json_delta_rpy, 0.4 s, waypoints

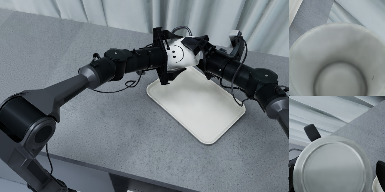R 442 0 207, 57 79 -25, 20 -42 -88, 100. L 435 38 196, 69 -66 -30, 62 33 71, 88. Camera -114 -4 720, 57 16 -81, 27 -96 0

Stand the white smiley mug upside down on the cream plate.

{"right": {"position": {"x": 3.1, "y": 1.5, "z": 3.1}, "rotation": {"roll": -0.4, "pitch": -0.7, "yaw": -0.3}, "grip": 0.45}, "left": {"position": {"x": 0.2, "y": 0.2, "z": -0.9}, "rotation": {"roll": 0.1, "pitch": 0.1, "yaw": 0.0}, "grip": 0.47}}
